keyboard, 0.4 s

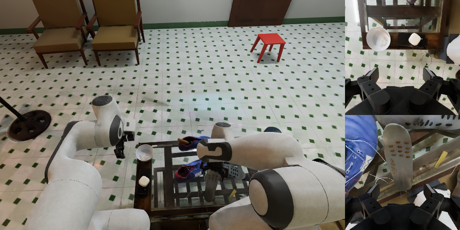R 191 953 367, -7 92 -38, 90 -11 -42, 85. L -253 757 436, 0 100 -1, 6 0 -100, 85. Camera 1061, -2 76 65, 100 2 0

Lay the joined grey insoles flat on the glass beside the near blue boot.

R> a1 f17 s7 k1 q4 j1
